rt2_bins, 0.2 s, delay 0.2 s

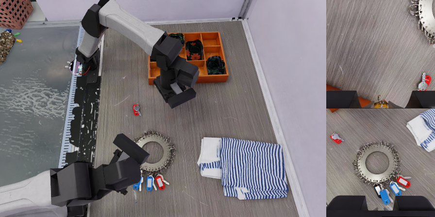R 191 -231 139, 37 42 -83, 74 -67 -1, 10. L 323 96 93, 2 -7 -100, -91 -42 1, 22. Camera 291 -361 832, 3 45 -89, 100 -7 0

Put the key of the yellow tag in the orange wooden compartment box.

0 128 128 128 128 128 128 215 136 140 130 127 127 157 255
